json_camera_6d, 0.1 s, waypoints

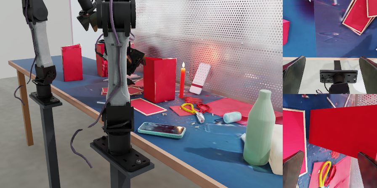R -18 -87 1126, 19 22 96, 49 -87 10, 87. L -248 -328 1345, 38 75 54, 62 23 -75, 87. Camera 399, 0 -95 -30
{"right": {"position": [-0.018, -0.087, 1.126], "rotation": [-0.852, -0.444, 0.276, 0.486, -0.868, 0.105], "gripper": 0.087}, "left": {"position": [-0.248, -0.328, 1.345], "rotation": [0.693, -0.614, 0.377, 0.615, 0.233, -0.753], "gripper": 0.087}}

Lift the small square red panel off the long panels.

{"right": {"position": [-0.041, -0.085, 1.185], "rotation": [-0.976, -0.209, 0.058, 0.215, -0.969, 0.124], "gripper": 0.087}, "left": {"position": [-0.248, -0.328, 1.345], "rotation": [0.693, -0.614, 0.377, 0.615, 0.233, -0.753], "gripper": 0.087}}
